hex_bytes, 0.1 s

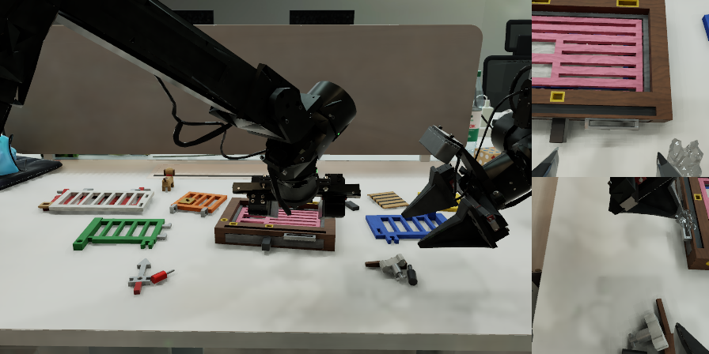R 198 248 529, -82 57 6, 8 1 100, 90. L 48 265 608, 10 75 66, 99 -2 -13, 61. Camera 343, 0 32 95, 100 0 0

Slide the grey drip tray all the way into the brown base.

8008008008008008000008008008007F48007FA4F9
